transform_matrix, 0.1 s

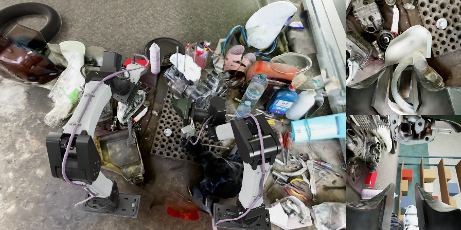R 393 48 265, 10 99 -4, 1 4 100, 32. L 374 232 304, 51 -22 -83, -49 -87 -7, 35. Camera -118 21 1012, 52 3 -85, 10 -99 2
right matrix: -0.995 0.013 0.098 0.393 0.099 0.042 0.994 0.048 0.008 0.999 -0.043 0.265; gripper: 0.032
left matrix: 0.709 -0.485 0.512 0.374 -0.436 -0.872 -0.223 0.232 0.554 -0.065 -0.830 0.304; gripper: 0.035

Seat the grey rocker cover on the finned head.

right matrix: -0.979 0.138 0.151 0.399 0.162 0.078 0.984 0.037 0.124 0.987 -0.098 0.244
left matrix: 0.694 -0.401 0.599 0.384 -0.522 -0.852 0.035 0.262 0.496 -0.337 -0.800 0.337; gripper: 0.000
